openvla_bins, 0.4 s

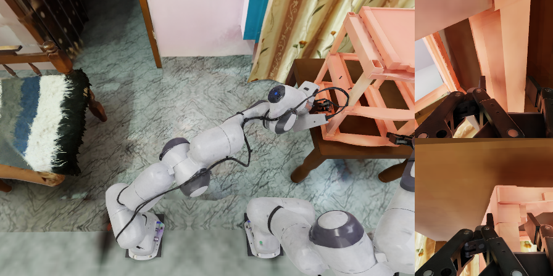R 756 -10 884, 1 -27 96, -100 -2 1, 42. L 515 -113 979, 80 12 59, -60 24 77, 52. Camera 1232, -1 -49 -87

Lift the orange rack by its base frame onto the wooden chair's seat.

128 128 128 129 128 129 8 128 128 128 128 128 128 39
